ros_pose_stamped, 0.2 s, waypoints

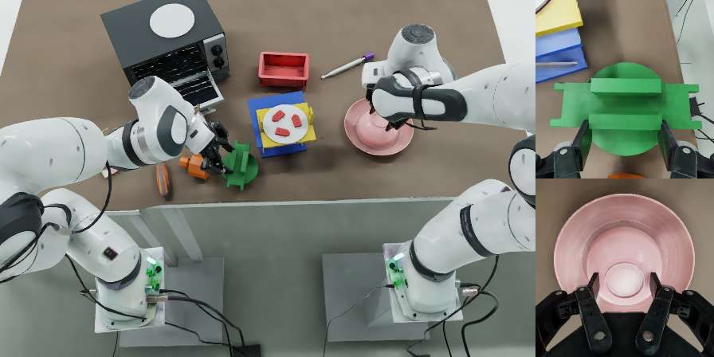R 374 -307 61, 0 1 -100, 83 56 1, 64. L 250 118 69, -7 -47 -88, -99 13 1, 62. Camera -317 18 1165, 42 0 -91, -2 -100 -1
right_pose: {position: {x: 0.3741, y: -0.3066, z: 0.0612}, orientation: {x: -0.467, y: -0.884, z: -0.005, w: 0.002}}
right_gripper: {position: 0.0637}
left_pose: {position: {x: 0.2502, y: 0.1180, z: 0.0690}, orientation: {x: 0.639, y: -0.730, z: 0.157, w: 0.187}}
left_gripper: {position: 0.0621}

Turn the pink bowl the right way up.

right_pose: {position: {x: 0.3754, y: -0.3056, z: 0.0632}, orientation: {x: -0.466, y: -0.885, z: -0.002, w: 0.003}}
right_gripper: {position: 0.0636}
left_pose: {position: {x: 0.2521, y: 0.1160, z: 0.0530}, orientation: {x: 0.637, y: -0.730, z: 0.164, w: 0.187}}
left_gripper: {position: 0.0218}
